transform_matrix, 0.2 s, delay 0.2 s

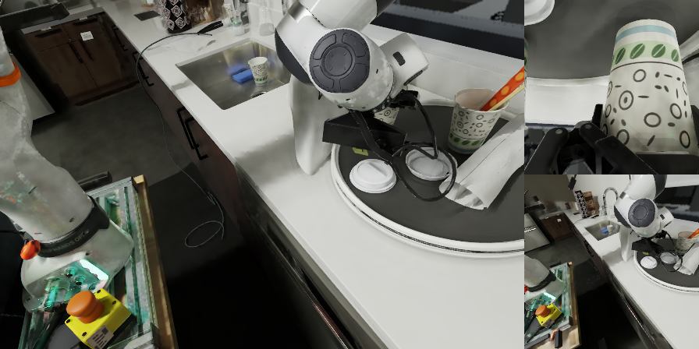R 677 -60 125, 66 46 -59, -57 82 0, 79. Camera 258 -495 473, 20 71 -67, 90 -40 -16
matrix: -0.487 -0.574 0.659 0.677 -0.338 0.819 0.464 -0.060 -0.806 0.003 -0.592 0.125; gripper: 0.079

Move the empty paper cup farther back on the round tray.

matrix: -0.487 -0.566 0.665 0.680 -0.331 0.825 0.459 -0.058 -0.808 0.003 -0.589 0.127
